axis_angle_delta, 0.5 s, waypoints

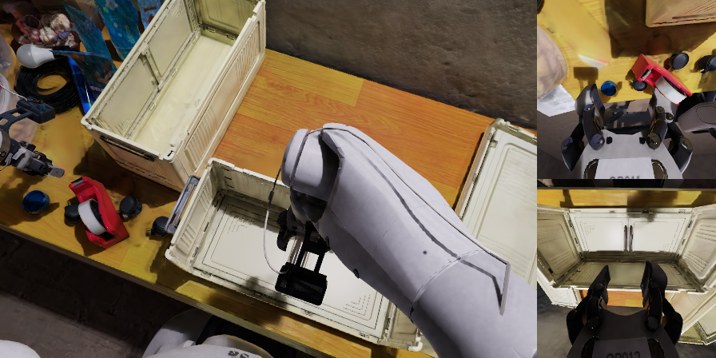R 325 -8 281, -19 -3 -98, -2 100 -2, 55. L 317 588 157, 19 -4 -98, -10 -99 2, 84. Camera 182 6 938, 33 12 -93, 35 -94 0

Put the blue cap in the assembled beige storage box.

right position: 0.0 0.0 0.0; rotation: 0.96 0.25 0.10 0.1; gripper: 5.6
left position: -6.9 8.2 -9.3; rotation: 0.40 0.32 0.86 2.8; gripper: 8.4
